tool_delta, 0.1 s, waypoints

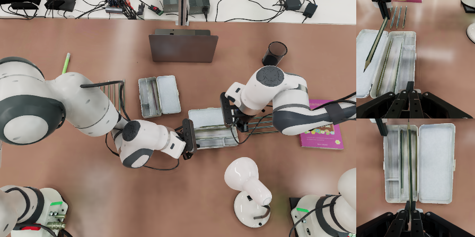R 247 872 353, -4 100 1, -11 -1 99, 6. L 87 926 271, 66 74 7, 10 0 -99, 0. Camera 965, 1 92 39, 100 -1 0

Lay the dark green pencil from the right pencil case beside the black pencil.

R437478495501495497495 L492502502500497500501
